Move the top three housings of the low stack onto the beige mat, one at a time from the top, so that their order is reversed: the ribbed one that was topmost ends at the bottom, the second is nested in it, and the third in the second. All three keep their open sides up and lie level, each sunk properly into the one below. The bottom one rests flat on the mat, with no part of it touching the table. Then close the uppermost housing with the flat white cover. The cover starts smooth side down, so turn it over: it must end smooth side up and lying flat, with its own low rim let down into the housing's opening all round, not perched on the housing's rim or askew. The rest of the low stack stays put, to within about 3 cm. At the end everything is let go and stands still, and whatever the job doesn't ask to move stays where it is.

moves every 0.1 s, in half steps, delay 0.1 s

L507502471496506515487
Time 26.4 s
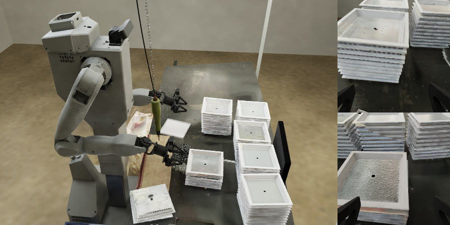C534 R519784559593535491490501401089e361775579 L531783682594534492492498400089e374776689

R500492496 L518502442489510527487
R500492496 L528490424485512530478
R500496498 L533478422483512528487
R500496500 L530486426483512530479e589528486
R502496500 L532488424483514530487e619520624
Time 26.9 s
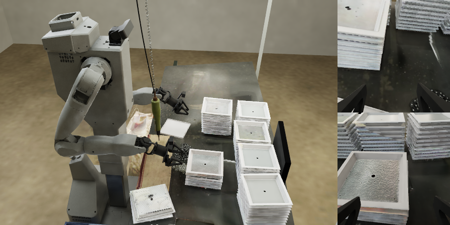C534 R519784559593535491490501401089e361775579 L533785669581556481487487402058e384779687

L532490426487514532489
L528500430490516539500e674492722
L527508416489520549500e705480712
L529508396486526558500e732470687
L530508388487526562500e740462652
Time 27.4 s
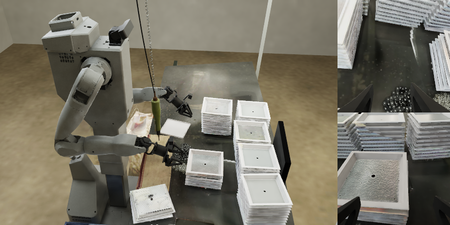C534 R519784559593535491490501401089e361775579 L538783655571564469484472405045e402782703

L530512392489526566500e740460616
L532514390493524563500e740448598
L534512388493524561500e763414621
L535510385494520555500e767396619
L538514389498518553500e768380607
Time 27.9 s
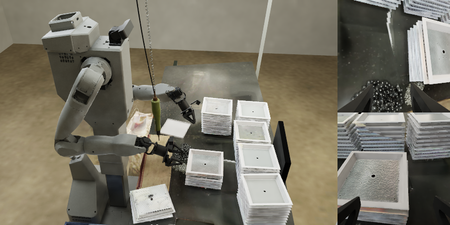C534 R519784559593535491490501401089e361775579 L541784637551574455480459411045e428779716

L542520393501512548500e757380582
L546524390505508544500e743384551
L550528388506504540491e728392523
L554530385508502535491e711400496
L550526410509500529495e685402501
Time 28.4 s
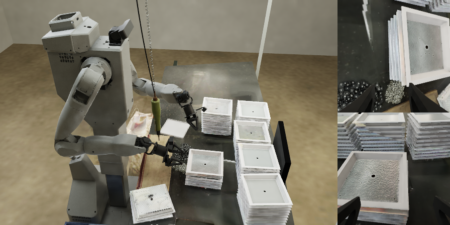C534 R519784559593535491490501401089e361775579 L544785619535578449479453414036e453770722

L551526414509498523500e668410487
L551524420508496519500e651418481
L552522430508496515500e630426475
L547514448507496509500e607434484
L542514463505496506500e583444489
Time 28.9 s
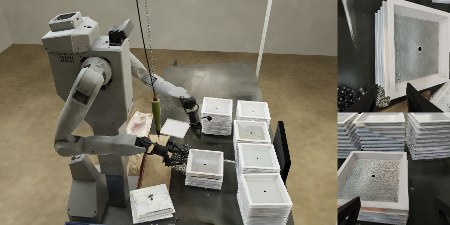C534 R519784559593535491490501401089e361775579 L547790607527583450483454413036e470762721

L536510478e558458494
L529506491
L520506496
L509510493e520482502
L507512491e525478503
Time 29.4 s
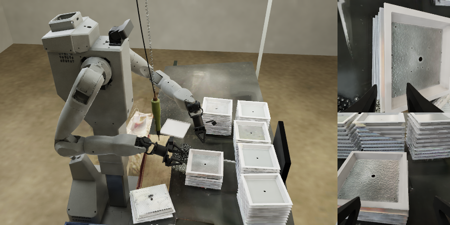C534 R519784559593535491490501401089e361775579 L551794602526584452485455412036e480755719

L509506493
L522498500
L518498502
L510498501e512488503
L508496499e513488505
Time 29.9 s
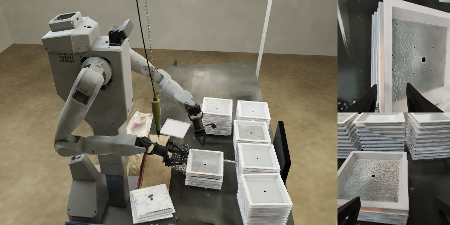C534 R519784559593535491490501401089e361775579 L551797601525584452485455412036e483753719

L510494501
L509494505
L509496505
L506496503
L506496501
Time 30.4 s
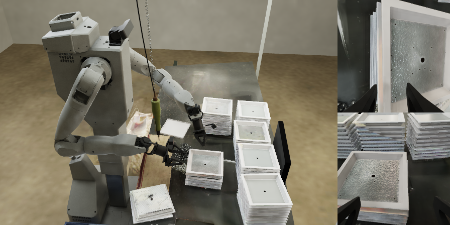C534 R519784559593535491490501401089e361775579 L551797600525584452484455412036e484752719

hold
hold
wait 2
L506516499
L510528499
L510534499502498500500
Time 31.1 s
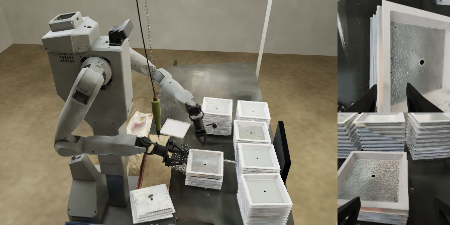C534 R519784559593535491490501401089e361775579 L553798600526584452485454412036e484752719

L505528493
L498520484e513492490
L496518482e515488494
L501514488
L513506492
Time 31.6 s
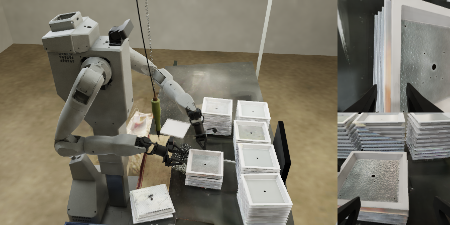C534 R519784559593535491490501401089e361775579 L554805600526584453486455412036e485751718

L509508491
L500510486
L497506488e509494495
L497502492e508492499
hold
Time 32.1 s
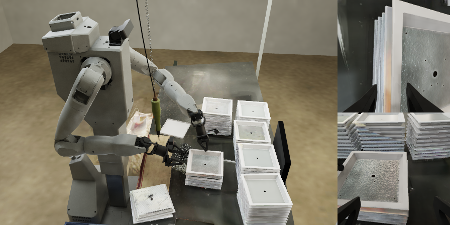C534 R519784559593535491490501401089e361775579 L555806598526584453486455412036e486751717

hold
hold
hold
hold
L500506498500500500494
L501508494500500500494
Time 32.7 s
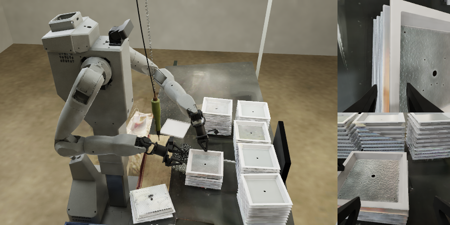C534 R519784559593535491490501401089e361775579 L555806598526584453486455412035e487750717

L501506494500500500466
L499502494500500500470
L498500498500500500484
L498502500502500500489
L498502500502500500489
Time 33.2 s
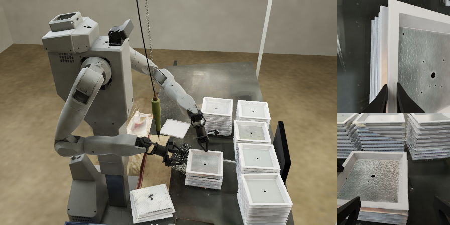C534 R519784559593535491490501401089e361775579 L556806597526584452486454412012e487750716

L500502502502500500489
L504490502
L508478503
L508454503
L506436499
L493420509
L483418526
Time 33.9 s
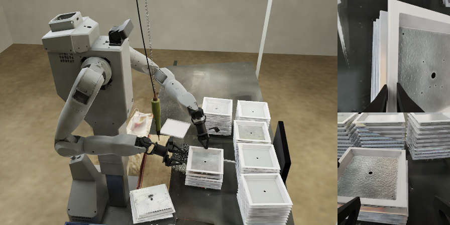C534 R519784559593535491490501401089e361775579 L556800598526585455486457411012e488749718

L472450551496498498490
L467484566
L466502572e472480578
L460508571498496502490e470478576
L461500567
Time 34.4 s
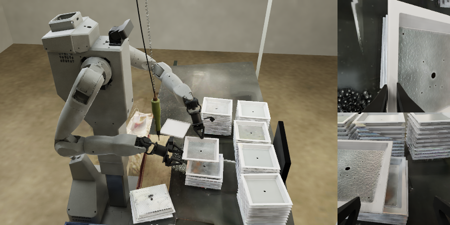C534 R519784559593535491490501401089e361775579 L547793613527585455487457411012e484744733

L465490564
L465492564498498500490
L463496567
L461496565498496500490
L457498563
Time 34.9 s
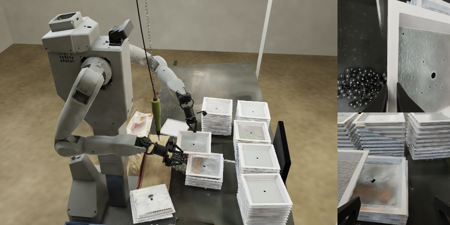C534 R519784559593535491490501401089e361775579 L539792626528585455488457411012e476740747

L457498561
L455496561498498500490
L452496558498496500490
L450496554
L445496548498498498490
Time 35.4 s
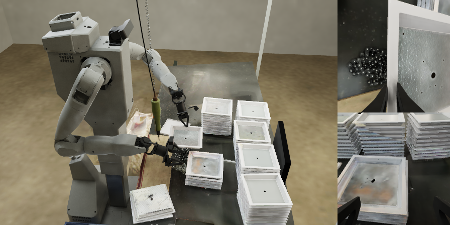C534 R519784559593535491490501401089e361775579 L526792642528585455491456411012e464732762

L443496549
L437498545498498500490
L434500544
L432500538498498500490
L429500534
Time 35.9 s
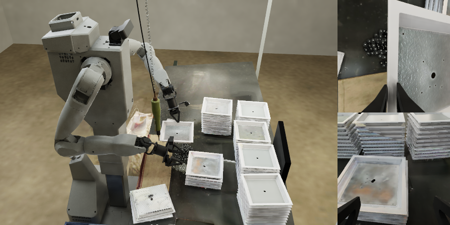C534 R519784559593535491490501401089e361775579 L514792652530585456493456411012e454725772

L429500532
L431500532498498500490
L431508532
L431514530
L437532527
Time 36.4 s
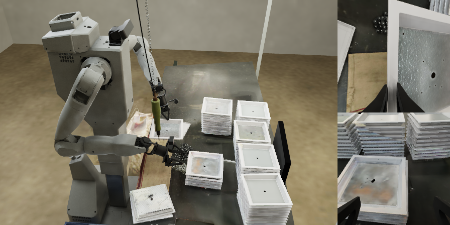C534 R519784559593535491490501401089e361775579 L498793660531584456494455411012e444716780

L444542524498498500490
L460556517
L469564512
L482562502
L494556497e489536489
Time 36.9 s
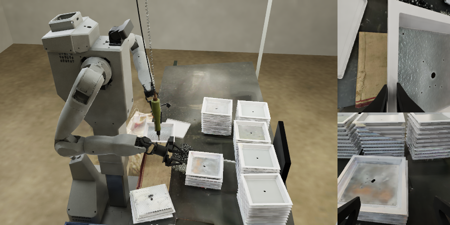C534 R519784559593535491490501401089e361775579 L486806665531585457495456410012e438714782

L497544492e489536489
L495524489
L489524489
L497518490
L501518490
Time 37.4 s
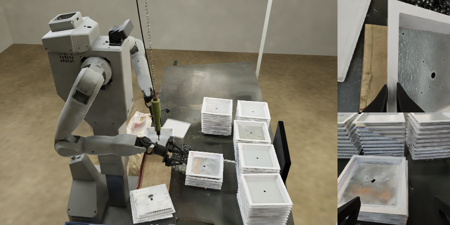C534 R519784559593535491490501401089e361775579 L485816666530585457495456410012e436720780

L499516492
L501512494
L497512492
L497512492
L499512492
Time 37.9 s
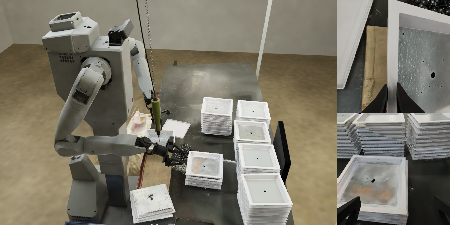C534 R519784559593535491490501401089e361775579 L486820666531585457495456410012e437722779

L499506490
L501500490
L499496492
L499496492
L500498496
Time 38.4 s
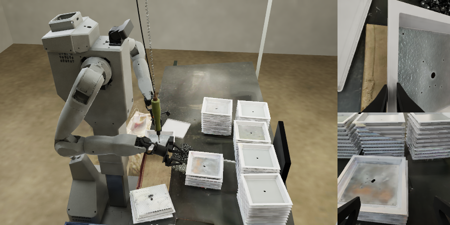C534 R519784559593535491490501401089e361775579 L486821666531585456495456411012e437723779

L500498496
hold
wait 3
L498510498
L498520496498502502490
L496524496
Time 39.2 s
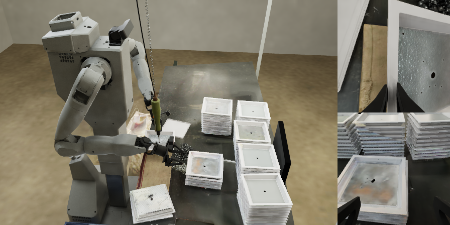C534 R519784559593535491490501401089e361775579 L486821664531584455495454411012e437724778

L496520498
L498518502
L498518500
L500518500
L498518502
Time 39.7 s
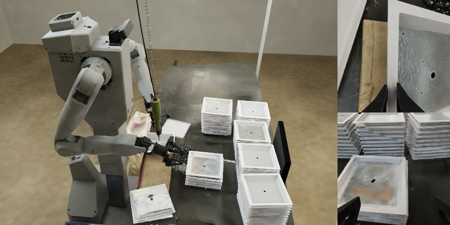C534 R519784559593535491490501401089e361775579 L486826664530584455495454411012e437727777

L498512502498500500515
L498506500498500502515
L500504502500500502514
L501504506
L501504506
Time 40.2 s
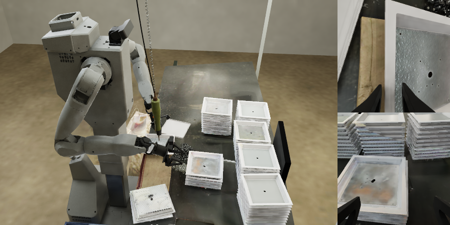C534 R519784559593535491490501401089e361775579 L486827663530583453494452412025e437727777

L501504508
L501504506
L498504504
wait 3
L501480512500500500507
L503458524500500500507
L517448512
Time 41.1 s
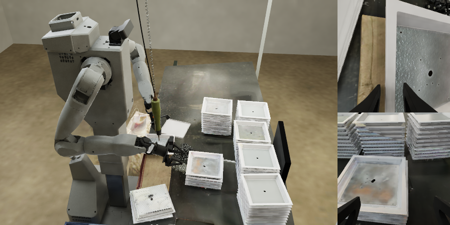C534 R519784559593535491490501401089e361775579 L485826664529583453495453412029e437727777

L542448497
L557460467500502496500
L557470449
L551476438
L553476438498504498500
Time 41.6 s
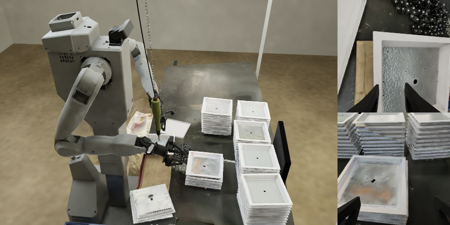C534 R519784559593535491490501401089e361775579 L494817661529584454494454411031e440726777

L556478443
L558476445e528548461
L558476443e528548459
L552478442498502498500
L542486443
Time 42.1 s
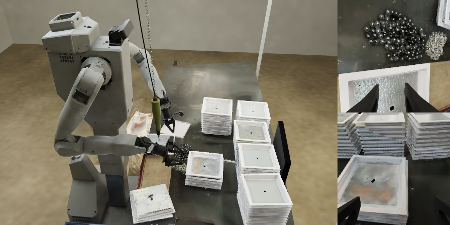C534 R519784559593535491490501401089e361775579 L508811648530584454492454412031e448736768

L550480444500504500500
L556476443
L560472443
L558474441498502498500
L556476441
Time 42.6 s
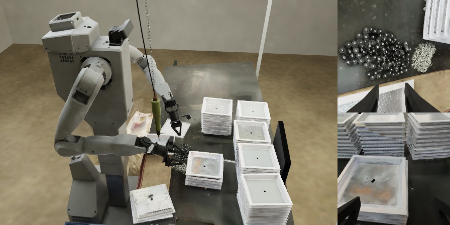C534 R519784559593535491490501401089e361775579 L519807636527584454490455411031e458743757

L556476443498502498505
L556474443498502498505
L556474443500504498500
L556474443
L556472443
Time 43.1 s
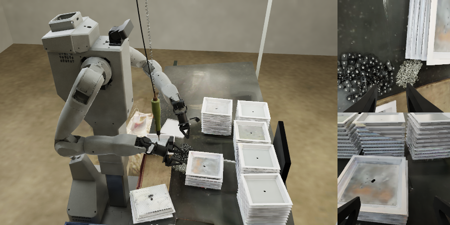C534 R519784559593535491490501401089e361775579 L531803624526585454488455411035e468748745

L556474443
L554474444498502498500e554494448
L554474444e555490450
L538478464
L534484466500502498500
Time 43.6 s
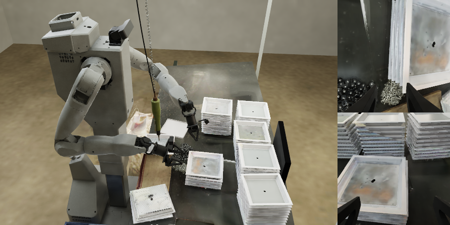C534 R519784559593535491490501401089e361775579 L544798613527584453487455412035e479748734

L526492467
L531496468
L519492474e526488479
L512502481e521488488
L511512487
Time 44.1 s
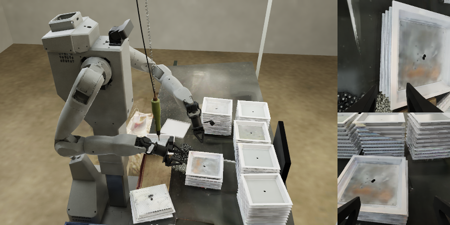C534 R519784559593535491490501401089e361775579 L549797606526584453486455412035e484748727

L513514490
L509514489
L506512485
L502512486
L505514487e509494493
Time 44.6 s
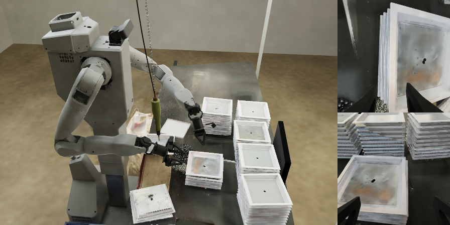C534 R519784559593535491490501401089e361775579 L552799604526584453486455412035e486747725

L505512491e509492495
L506506495
L508494495
L506492495
L504494496
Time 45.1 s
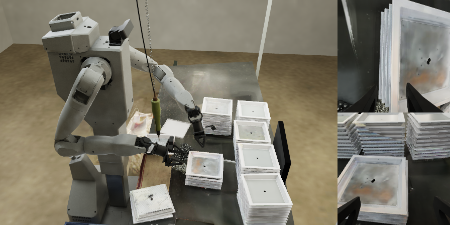C534 R519784559593535491490501401089e361775579 L551803604526585453486456411035e487747723

L502496498
L502498498
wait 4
L507512491500502500500
L512524485
L514528482
L503518488
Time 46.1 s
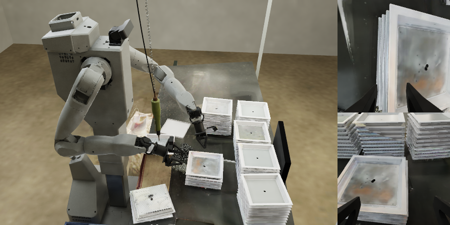C534 R519784559593535491490501401089e361775579 L554804601526584452486454412035e488747722

L497518490
L501518494
L501520494
L499520492
L499518492
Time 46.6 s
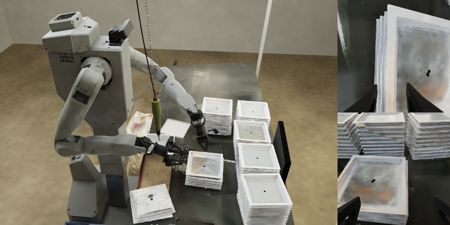C534 R519784559593535491490501401089e361775579 L556807599526584452486454412035e488748718

L499518492
L497518494
L498514496
L496508500
L496506500
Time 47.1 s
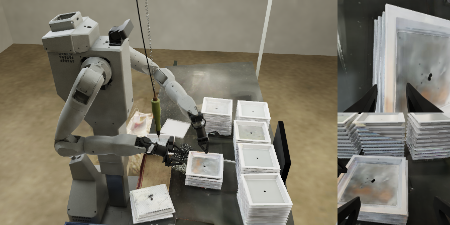C534 R519784559593535491490501401089e361775579 L556809598526584452486454412035e489749716

L494506503
L494506503
L496506502
L498504502
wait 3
L502510498500502500495
L505518493500502500495
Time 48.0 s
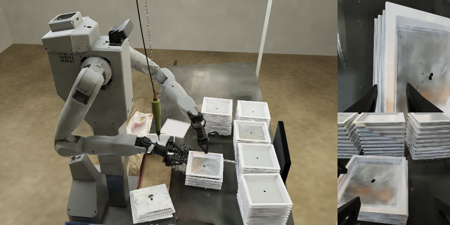C534 R519784559593535491490501401089e361775579 L556810597526584452485455412035e489749716

L506516495500500500466
L501504494500500500470
L500498498500500500484
L500500500500498500489
L500500500500498500489
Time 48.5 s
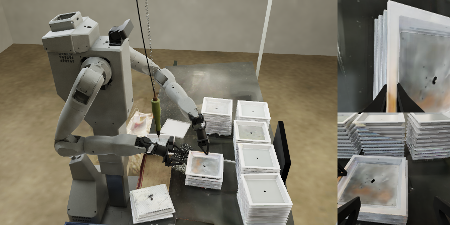C534 R519784559593535491490501401089e361775579 L557812597526584452485454412012e489749715

L500500500502500500489
L504490502
L510476503
L508454501
L508434499
L497418510
L487416528494498499490
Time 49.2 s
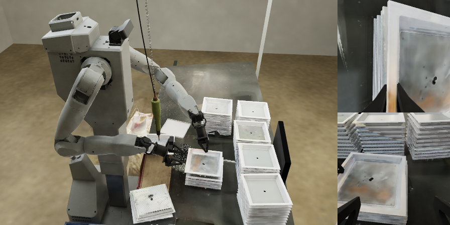C534 R519784559593535491490501401089e361775579 L556806597525585454485457411012e489748717

L474450551
L469484566498496500490
L468502572500494500490
L464506572
L463500567
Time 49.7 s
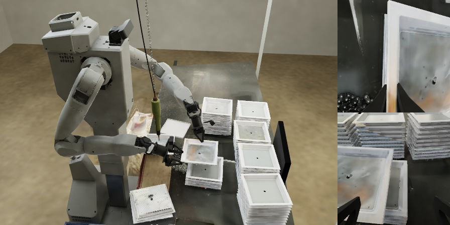C534 R519784559593535491490501401089e361775579 L548798611526585454486456411012e484744732

L467496564496496500490
L469492566496494498490
L469494566
L465494564
L465496564498496500490
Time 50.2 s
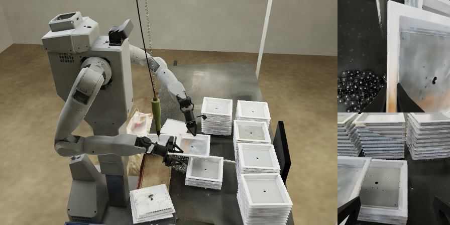C534 R519784559593535491490501401089e361775579 L539798625527585454488456411012e476741746

L461494563
L459494561498496500490
L456496557
L454496555498496498490
L449496550
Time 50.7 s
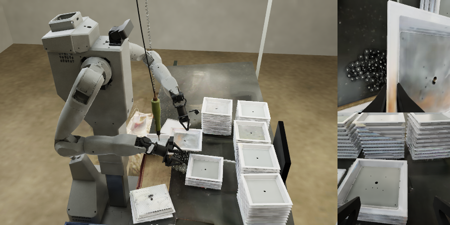C534 R519784559593535491490501401089e361775579 L528798641528585455490456411012e465734760

L445496548498496498490
L441498545
L438498543
L436500539498498502490
L436498535
